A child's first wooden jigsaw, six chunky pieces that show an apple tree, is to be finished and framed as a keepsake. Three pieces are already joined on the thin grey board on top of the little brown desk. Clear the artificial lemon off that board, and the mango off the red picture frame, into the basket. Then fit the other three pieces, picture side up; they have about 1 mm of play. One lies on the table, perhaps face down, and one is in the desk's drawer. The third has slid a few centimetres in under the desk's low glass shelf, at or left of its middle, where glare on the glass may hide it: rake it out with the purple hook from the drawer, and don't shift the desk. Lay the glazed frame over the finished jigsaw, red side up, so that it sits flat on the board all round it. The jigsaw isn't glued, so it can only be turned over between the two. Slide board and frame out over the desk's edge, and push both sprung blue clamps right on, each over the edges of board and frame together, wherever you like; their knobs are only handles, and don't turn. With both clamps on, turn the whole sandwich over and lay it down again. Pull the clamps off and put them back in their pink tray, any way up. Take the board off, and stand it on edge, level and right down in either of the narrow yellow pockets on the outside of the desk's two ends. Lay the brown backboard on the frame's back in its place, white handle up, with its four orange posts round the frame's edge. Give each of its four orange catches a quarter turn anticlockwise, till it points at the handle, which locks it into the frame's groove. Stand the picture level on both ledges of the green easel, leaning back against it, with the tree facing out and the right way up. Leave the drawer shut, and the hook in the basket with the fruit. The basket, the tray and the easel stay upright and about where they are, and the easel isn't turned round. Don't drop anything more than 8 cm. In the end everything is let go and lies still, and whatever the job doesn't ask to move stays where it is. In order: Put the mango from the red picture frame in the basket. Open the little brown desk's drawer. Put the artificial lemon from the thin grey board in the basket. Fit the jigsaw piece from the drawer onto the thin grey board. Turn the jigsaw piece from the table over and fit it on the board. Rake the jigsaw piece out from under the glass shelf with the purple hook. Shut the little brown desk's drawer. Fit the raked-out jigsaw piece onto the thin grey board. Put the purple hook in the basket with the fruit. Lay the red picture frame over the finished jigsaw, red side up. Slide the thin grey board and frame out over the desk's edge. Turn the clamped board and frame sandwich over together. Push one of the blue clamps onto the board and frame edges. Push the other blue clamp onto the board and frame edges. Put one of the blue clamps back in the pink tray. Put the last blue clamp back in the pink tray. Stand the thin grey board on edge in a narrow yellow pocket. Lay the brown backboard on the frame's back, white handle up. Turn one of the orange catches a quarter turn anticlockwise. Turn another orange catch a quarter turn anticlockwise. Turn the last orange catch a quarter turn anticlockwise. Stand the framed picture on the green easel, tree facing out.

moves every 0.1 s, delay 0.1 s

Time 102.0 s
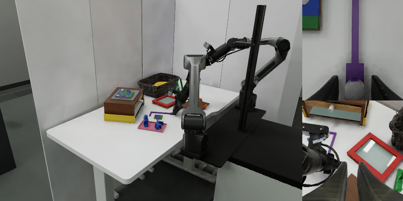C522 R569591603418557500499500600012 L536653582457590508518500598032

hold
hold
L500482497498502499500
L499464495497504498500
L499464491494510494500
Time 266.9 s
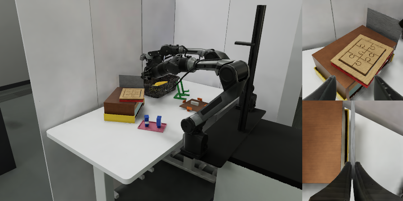C522 R489614620440579510518501598004 L498585541449542575583500556037

R498500494
R498498496
R499497499
R499496501
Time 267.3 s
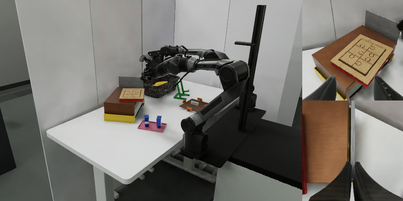C522 R489615618440580509518502598004 L498585541449542575583500556037

R499495501
R500495501
R499496501
R499496501
R500496500
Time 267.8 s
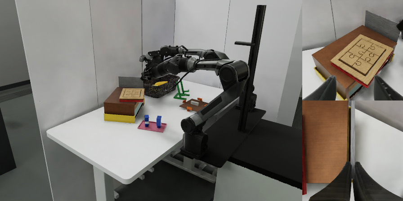C522 R489615618440579510518501598004 L498585541449542575583500556037

R500497500
R500498500
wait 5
R499498499
R498498497499501499497
R499498497
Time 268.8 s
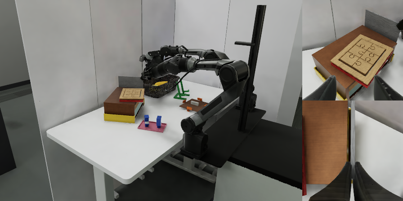C522 R488615618440579510518501598004 L498585541449542575583500556037

R500502498
R501509499500500498497
R501512500
R501515501
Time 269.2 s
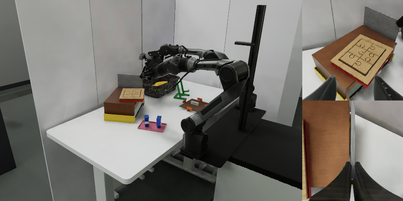C522 R488612617438578510518501598004 L498585541449542575583500556037

R500515502
R500517503
R500519503
R500521503
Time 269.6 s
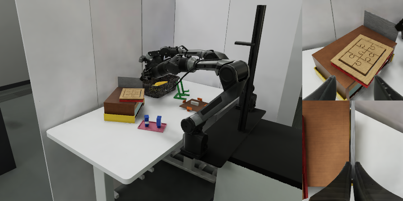C522 R488616617439579510518501598004 L498585541449542575583500556037

R500518503
R500515503
R501513503
R501510503
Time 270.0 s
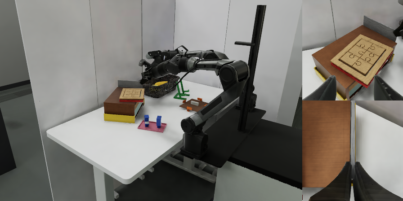C522 R487622617439579510518501598003 L498585541449542575583500556037

R501509502
R501509502
R501511503
R501509503
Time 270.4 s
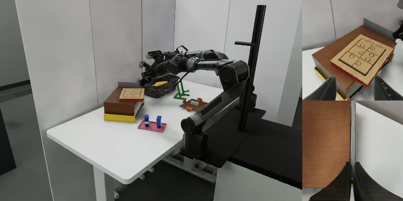C522 R487624617439579510517501598003 L498585541449542575583500556037

R501507503
R501505503
R501505503
R502505503
R502505503
R501505502
